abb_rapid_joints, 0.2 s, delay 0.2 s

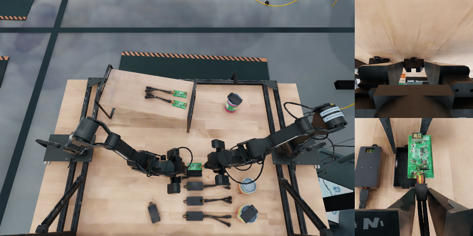R joints 16 91 35 4 9 11, -73 -106 53, -3 64 -77, 100 4 0, 12. L joints -15 121 52 30 -14 -12, -96 -15 12, 2 -79 -61, 100 4 -1, 35. Camera -301 31 1027, 42 0 -91, 1 -100 1
T_ROB_R: MoveAbsJ [16.1,90.8,35.2,3.9,8.8,10.6], vmax, fine, tool0;
T_ROB_R: g_MoveTo 12.2;
T_ROB_L: MoveAbsJ [-15.0,120.6,51.9,29.7,-14.2,-12.2], vmax, fine, tool0;
T_ROB_L: g_MoveTo 34.9;

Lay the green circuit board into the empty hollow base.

T_ROB_R: MoveAbsJ [20.8,96.8,35.0,9.3,11.8,14.2], vmax, fine, tool0;
T_ROB_R: g_MoveTo 0.0;
T_ROB_L: g_MoveTo 0.0;
